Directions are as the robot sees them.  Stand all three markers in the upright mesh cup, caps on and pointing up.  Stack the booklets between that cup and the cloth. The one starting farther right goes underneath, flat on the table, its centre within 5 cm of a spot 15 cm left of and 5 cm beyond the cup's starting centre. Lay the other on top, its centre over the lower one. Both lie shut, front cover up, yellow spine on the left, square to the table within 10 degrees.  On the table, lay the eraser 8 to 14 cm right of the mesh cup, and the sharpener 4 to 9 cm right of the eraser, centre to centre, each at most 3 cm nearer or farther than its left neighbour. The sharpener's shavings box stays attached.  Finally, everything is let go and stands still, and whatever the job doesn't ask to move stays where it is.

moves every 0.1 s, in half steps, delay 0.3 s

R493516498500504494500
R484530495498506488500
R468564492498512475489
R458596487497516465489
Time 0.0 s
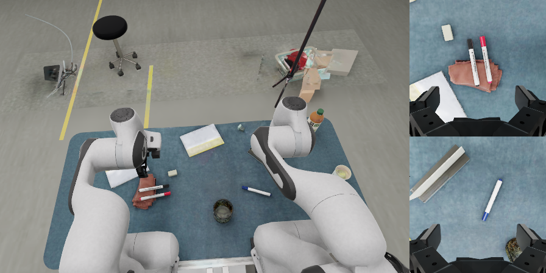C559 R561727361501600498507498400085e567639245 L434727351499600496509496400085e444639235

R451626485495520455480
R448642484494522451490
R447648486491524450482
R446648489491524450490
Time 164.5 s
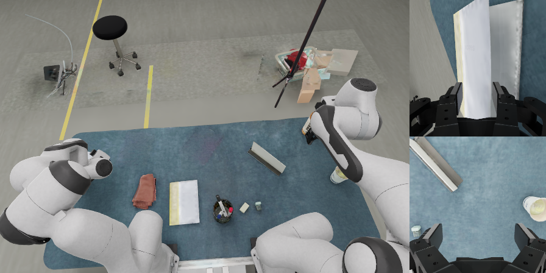C559 R609717371500600500600500509081e591640253 L340781370435571528565571471035e399645291

hold
hold
hold
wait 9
L506504500502498499500
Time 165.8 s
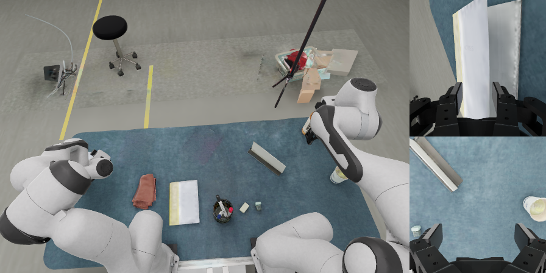C559 R609717371500600500600500509081e591640253 L340781371435571528564571471035e400645292

L512504498502494499500
L514512497
L514520497
L510528499
L504536499
L495530504
L489524506
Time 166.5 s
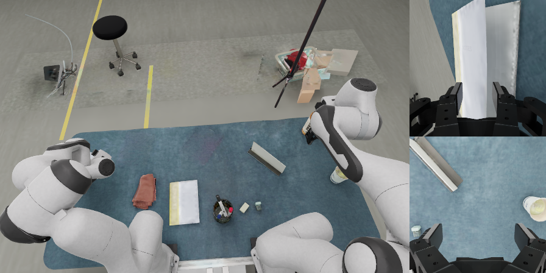C559 R609717371500600500600500509081e591640253 L341782371434570527565571473035e399646292

L483514512
L478508516
L482506517
L488508515
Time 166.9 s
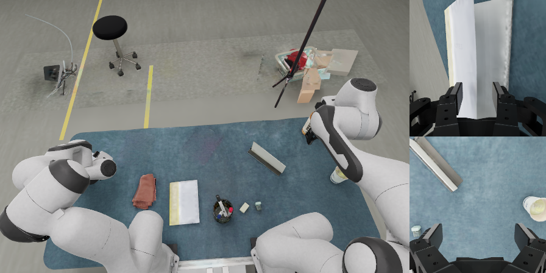C559 R609717371500600500600500509081e591640253 L341785370434571525566571473035e398647293

L494508513501504497465
L496508512501506497465
L496508512499506498467
L495508510499506498482
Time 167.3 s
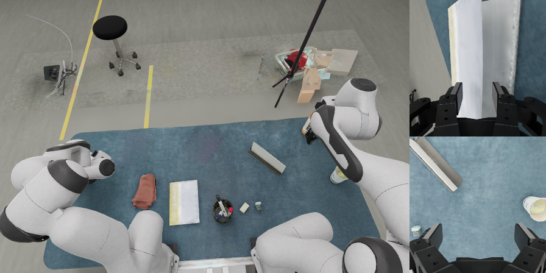C559 R609717371500600500600500509081e591640253 L339784370434570525566571474033e397648293

L497510510499506498488
L500512506499504498489
L502514506501504497489
L502514506
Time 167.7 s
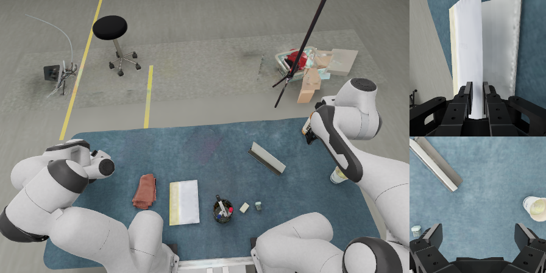C559 R609717371500600500600500509081e591640253 L338784371433570525565571474011e397648293

L502514506
L504514505
L504514505
L504514505
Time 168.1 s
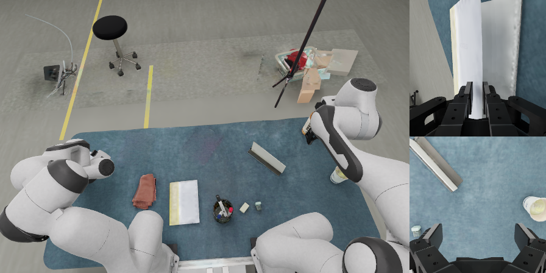C559 R609717371500600500600500509081e591640253 L338784371433570526565572474011e397648293

L504514505
L504514505
L504514505
L504514505
L504514505
L504514505
L504514505
L500496506501494496490
L494480508501484496490
L492442507501470496490
L491406503499458498490
L492366494500452500490
L499336485499448504490
L506320479500446506492
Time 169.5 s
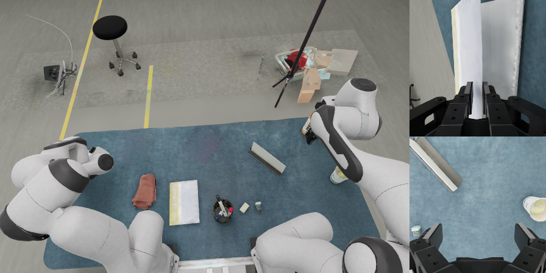C559 R609717371500600500600500509081e591640253 L336780374433572518570569481010e400646294

L512316475498444507495
L517316471496446508495
L522316471496446508495
L560338460498458505495
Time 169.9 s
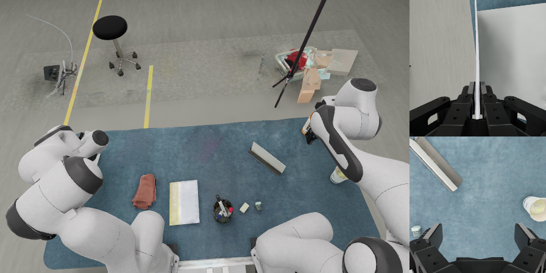C559 R609717371500600500600500509081e591640253 L334759375432573500573568502005e411640292

L598362447497468503495
L639398431497484503495
L663422415495492504495
L679440399496498506495
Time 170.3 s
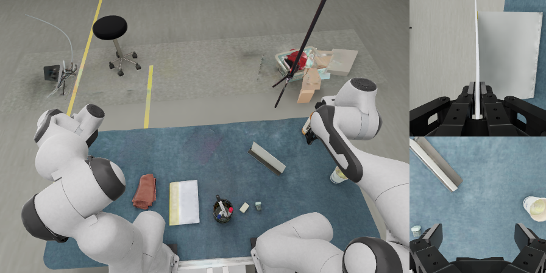C559 R609717371500600500600500509081e591640253 L340736373434574484571568519005e428634289

L681446387494500506495
L679448386496502508495
L672450386498502507495
L668454392500502506495
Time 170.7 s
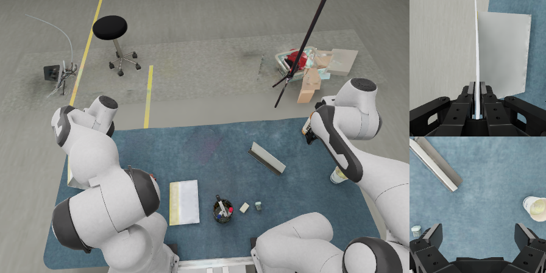C559 R609717371500600500600500509081e591640253 L364728368437576483573565519005e450633279

L665458395499502504495
L662464400501502504495
L662470405503504501495
L659476410
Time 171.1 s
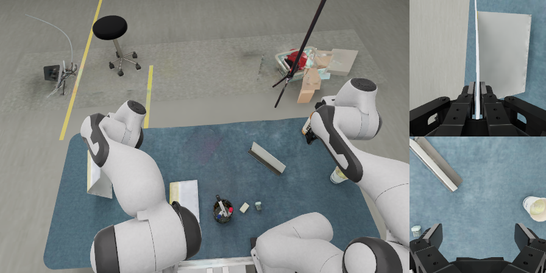C559 R609717371500600500600500509081e591640253 L391722358437576484574565517005e469637261

L659480414503504501495
L659488420503504501495
L659494427504502501495
L660500435506500500495
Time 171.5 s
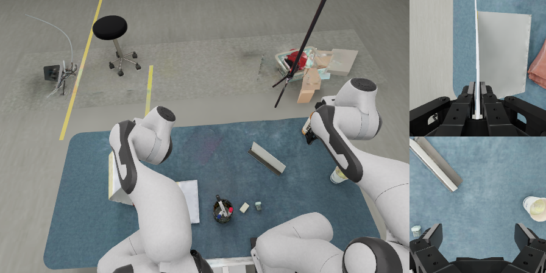C559 R609717371500600500600500509081e591640253 L418718349438577486576563513005e474644241

L660502443506500500495
L659508452506500500495
L660514460504500499495
L647524471504498499495
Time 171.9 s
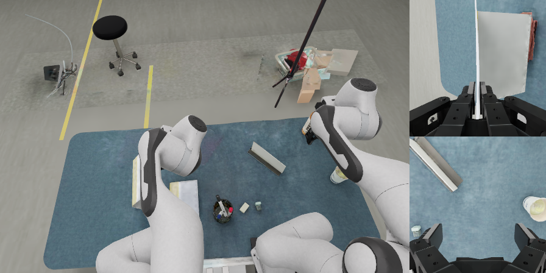C559 R609717371500600500600500509081e591640253 L445718341440579491579561509005e472649230

L633532480501498497495
L609538490
L589542495497492497495
L566540496496490495495
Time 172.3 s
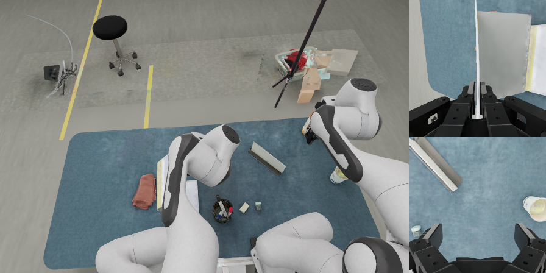C559 R609717371500600500600500509081e591640253 L469719337440580497580560506005e471650227

L551536500496490495495
L537530502497490497495
L527528504499490498495
L516524503500490500495
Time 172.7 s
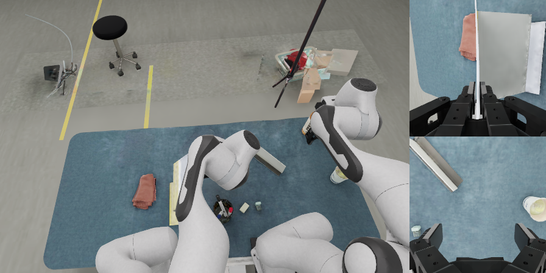C559 R609717371500600500600500509081e591640253 L482723337442582497581558504005e471647231

L506520500501490502495
L501516497501490502495
L497516497503490501495
L497514497503490501495
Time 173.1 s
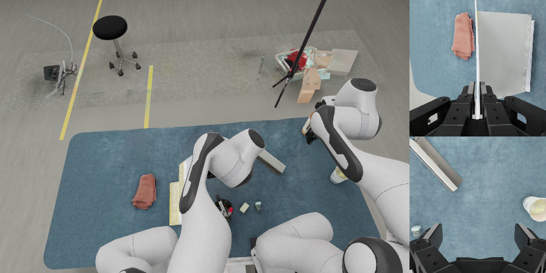C559 R609717371500600500600500509081e591640253 L485725338443582497582557503005e471646234

L497514497503490501495
L495514498501492502495
L495510498501494502495
L495506498
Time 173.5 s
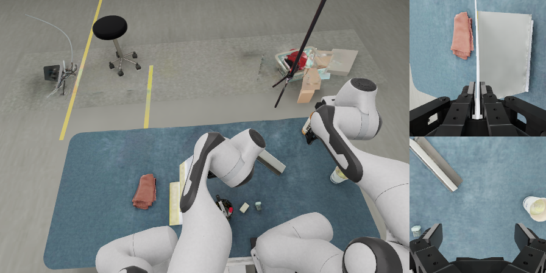C559 R609717371500600500600500509081e591640253 L486725338443582496582557505005e471645235

L497502497
hold
hold
hold
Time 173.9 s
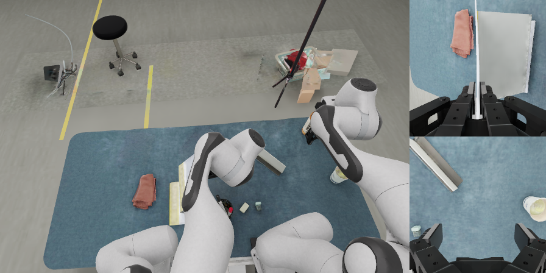C559 R609717371500600500600500509081e591640253 L485727338443582495582557508005e473646236

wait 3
L490524497
L484546497
L465572495
L450590496
L437598494
L430598492
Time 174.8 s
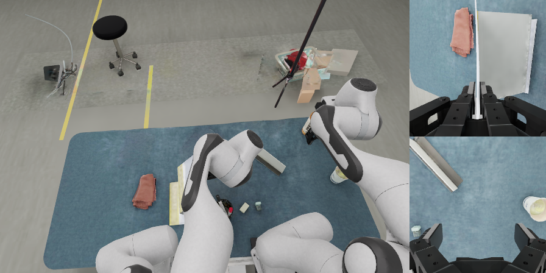C559 R609717371500600500600500509081e591640253 L483731337443582494581558508005e473646235

L441602495
L452604495
L471596495
L482588498
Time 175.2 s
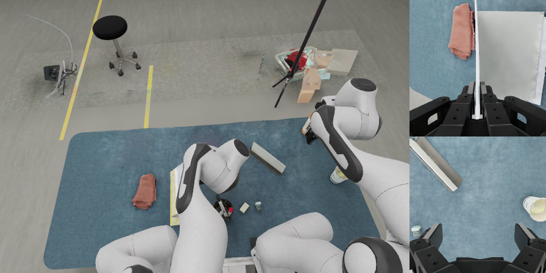C559 R609717371500600500600500509081e591640253 L472744336442581494581558508005e473646236

L492572501
L495560504
L498548507
L498540507
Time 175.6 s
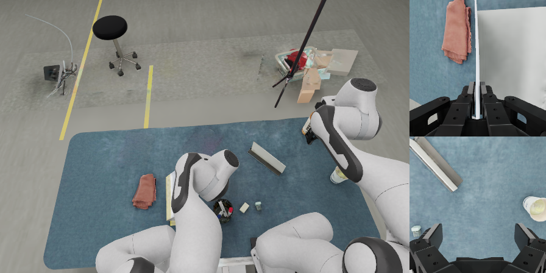C559 R609717371500600500600500509081e591640253 L467757335442581495581558508005e473644239

L501526508
L501516508
L501508510
L499506511
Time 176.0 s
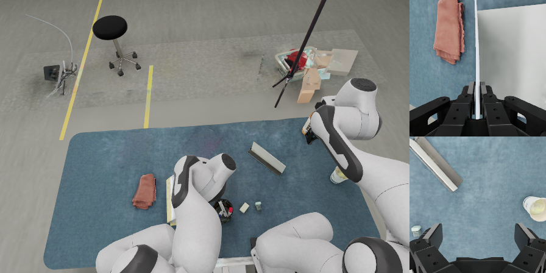C559 R609717371500600500600500509081e591640253 L467763334443582494582557509005e473643243

L499506511
L499504509
L498504507500502500525
L499502504498500501525
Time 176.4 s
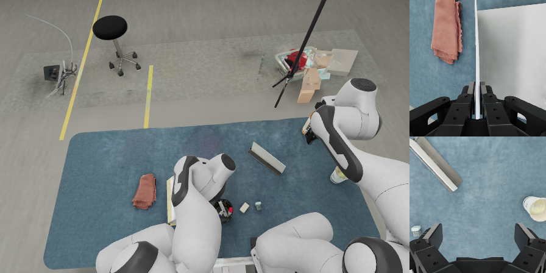C559 R609717371500600500600500509081e591640253 L467763335443582494582557508005e473642245

L501500502500500500525
L503498501500500500513
L504496501
L503496501
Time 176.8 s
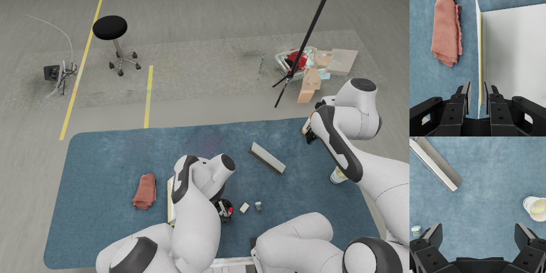C559 R609717371500600500600500509081e591640253 L466764336443582494582557508028e473641246

L503496501
hold
hold
hold
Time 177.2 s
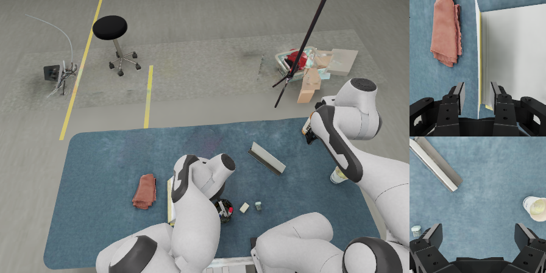C559 R609717371500600500600500509081e591640253 L467764336443582495582557508030e473641247

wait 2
L501516504500500494525
L506532511500500487525
L521560518502500470524
L530584519503498453512
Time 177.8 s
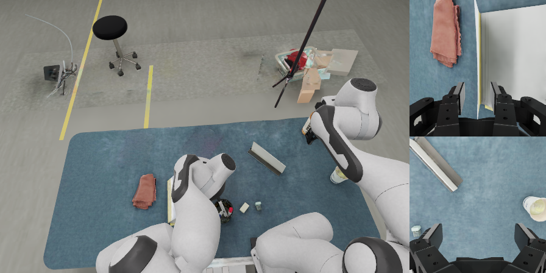C559 R609717371500600500600500509081e591640253 L467764336443582495582557508031e473641248

L541590509501498434500
L550586498498496425500
L544572491498498425500
L537564490498500431500
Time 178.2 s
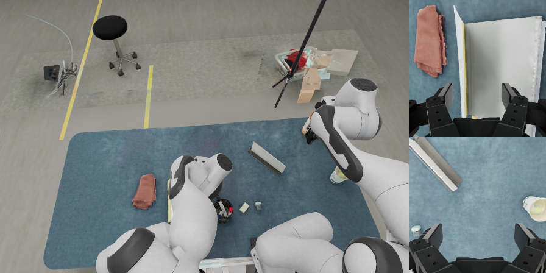C559 R609717371500600500600500509081e591640253 L472772341457590500590542509055e470638254

L525556487499500441500
L517550488500502451500
L509542490503502459500
L504536494503502465500
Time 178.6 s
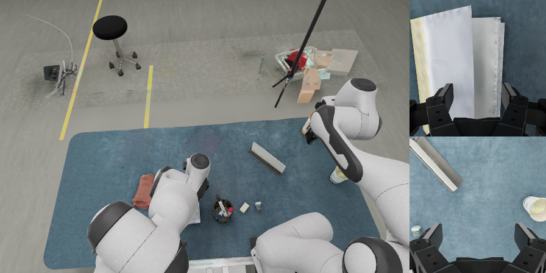C559 R609717371500600500600500509081e591640253 L478781341492600500599508510055e461633266

L501530497504502473500
L498526501505502477500
L497520503506500481500
L498516507507502483500
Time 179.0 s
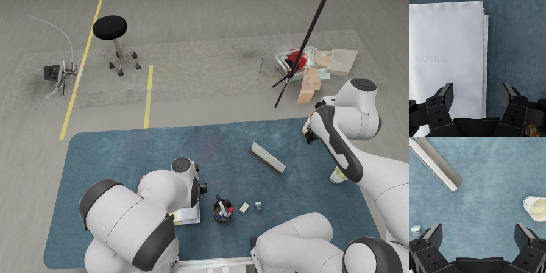C559 R609717371500600500600500509081e591640253 L480786340512599499599488510055e455632277

L498514511506502485500
L498512513506502487500
L498512513505500490500
L498510511506500492500
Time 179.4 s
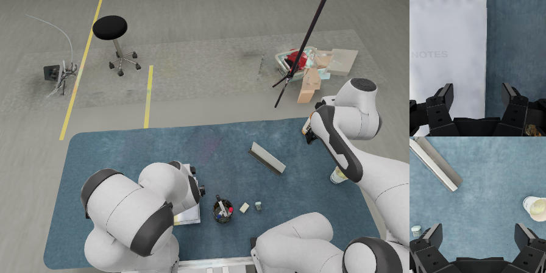C559 R609717371500600500600500509081e591640253 L481789338522598500597479510055e454633283

L497508510504500494500
L495506510
L495504510
L495504510
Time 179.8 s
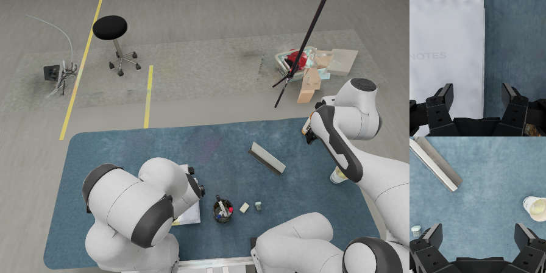C559 R609717371500600500600500509081e591640253 L481790339526597501596474510055e453633286

L495504510
L497504510
L496504508
L496504508
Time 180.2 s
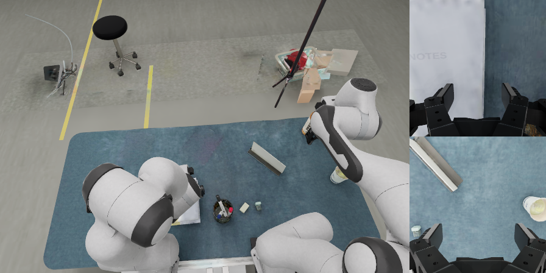C559 R609717371500600500600500509081e591640253 L481790339527596501596473510055e453633287

L496502508
L498502505
L497502503
hold
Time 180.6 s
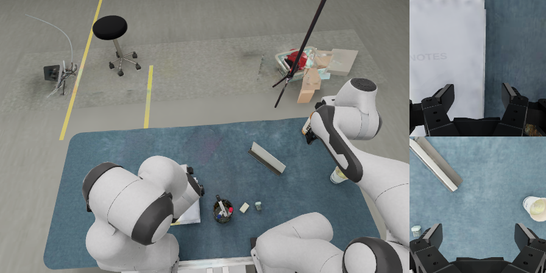C559 R609717371500600500600500509081e591640253 L481790340527596502596473510055e453633288

hold
hold
hold
hold
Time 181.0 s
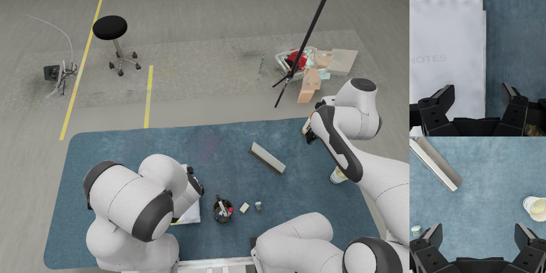C559 R609717371500600500600500509081e591640253 L481791340527596502596473509055e453634288

L497476499
L497454499
L480424503
L460394501501498504500
L413384500501498508500
L374388497502496512500
L337406492501496516506
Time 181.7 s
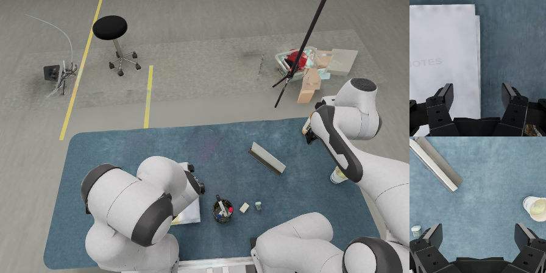C559 R609717371500600500600500509081e591640253 L482786343529596501595471508055e453633281

L317426491498494518506
L311440491496494518509
L311448493493496517500
L314452494493498517506
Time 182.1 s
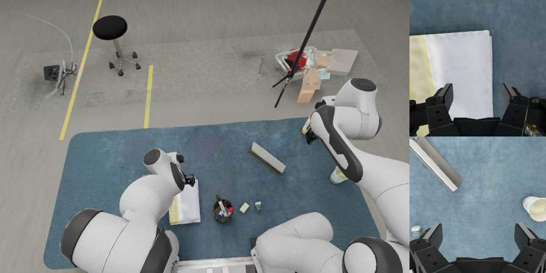C559 R609717371500600500600500509081e591640253 L464771348526597504596474506061e453632261

L318448499493498515500e527504510
L319446503493500515506
L320444505491500516500
L322448506490500514507
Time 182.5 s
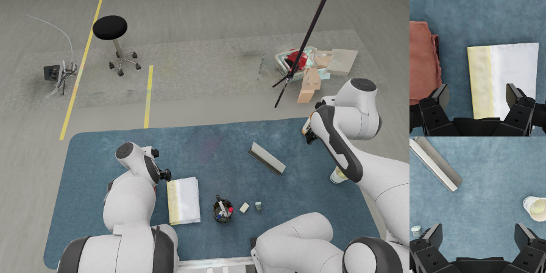C559 R609717371500600500600500509081e591640253 L436764351519598505598481509068e455633257

L325452507487500513500
L326458509487500511507
L326460511486500509500
L329462512486500509506
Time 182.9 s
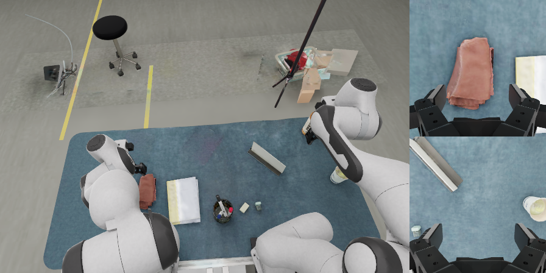C559 R609717371500600500600500509081e591640253 L409754354511599507599489509075e454632262

L333462513486500509500
L351466511486500509505
L370468509486500507500
L398472503487500506500
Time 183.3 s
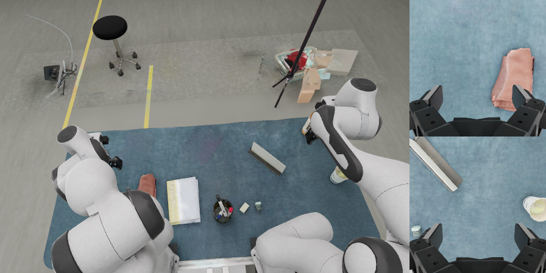C559 R609717371500600500600500509081e591640253 L382748358505600506599495509081e446631271

L419476498487500505500
L442478492487500505500
L459480486487502505500
L477484482489502504500
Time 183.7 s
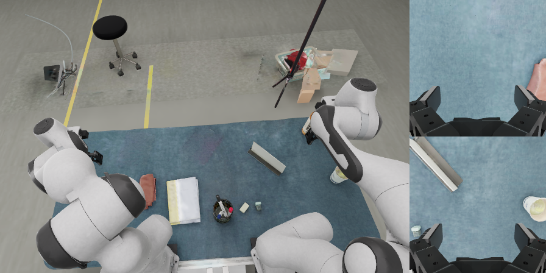C559 R609717371500600500600500509081e591640253 L364744362502600505600498510083e437631278

L488486479488500502500
L496488476488500502500
L498488475488500502500
L498488475489500504500
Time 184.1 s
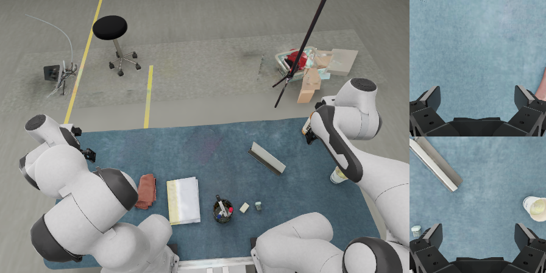C559 R609717371500600500600500509081e591640253 L359743363501600505600498509083e433632281

L498488475489500504500
L499488479492498503500
L502490487494496502500
L506492492
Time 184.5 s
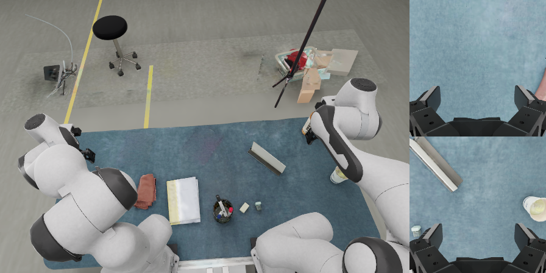C559 R609717371500600500600500509081e591640253 L359743362501600502600499508083e433632281

L508492497
L508494499
L506494498
L503496497
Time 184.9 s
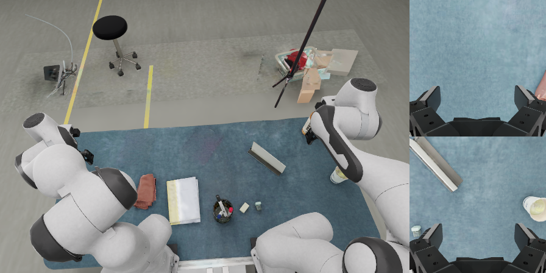C559 R609717371500600500600500509081e591640253 L358743361501600499600499509083e433632281

L502500495
L502502495
L502504495
L503504497
